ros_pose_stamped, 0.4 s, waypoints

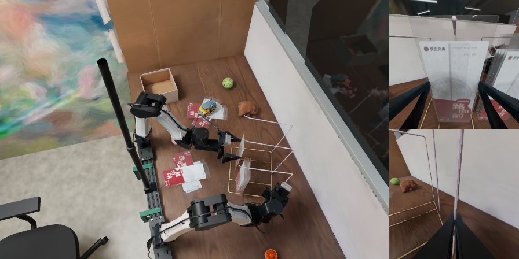R 568 -175 149, 78 61 -16, 62 -79 -1, 3. L 418 10 217, 93 -36 -4, -36 -93 -1, 82. Camera 101 -458 1240, 13 51 -85, 97 -24 0
right_pose: {position: {x: 0.5684, y: -0.1751, z: 0.1485}, orientation: {x: -0.722, y: -0.243, z: -0.611, w: 0.216}}
right_gripper: {position: 0.0030}
left_pose: {position: {x: 0.4181, y: 0.0097, z: 0.2167}, orientation: {x: 0.707, y: -0.137, z: 0.683, w: 0.124}}
left_gripper: {position: 0.0822}

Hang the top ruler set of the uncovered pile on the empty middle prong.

right_pose: {position: {x: 0.5684, y: -0.1757, z: 0.1492}, orientation: {x: -0.721, y: -0.245, z: -0.611, w: 0.218}}
right_gripper: {position: 0.0000}
left_pose: {position: {x: 0.4351, y: 0.0021, z: 0.2097}, orientation: {x: 0.703, y: -0.136, z: 0.686, w: 0.129}}
left_gripper: {position: 0.0715}
